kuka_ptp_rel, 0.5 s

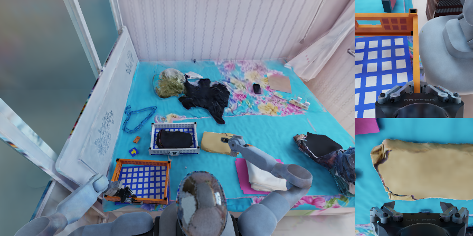R joints 21 33 -69 88 -64 18 -41, 669 -351 102, 67 -11 -74, 17 99 0, 92. L joints 21 11 41 -112 -29 -11 57, 237 320 77, -5 -55 -83, -100 8 0, 12. Camera -120 66 1236, 67 -1 -74, -2 -100 0

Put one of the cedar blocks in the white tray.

R: PTP_REL {A1 -5.98, A2 -3.62, A3 4.46, A4 -9.84, A5 3.56, A6 -1.94, A7 -1.16}
R: GRIP(92.0)
L: GRIP(0.0)
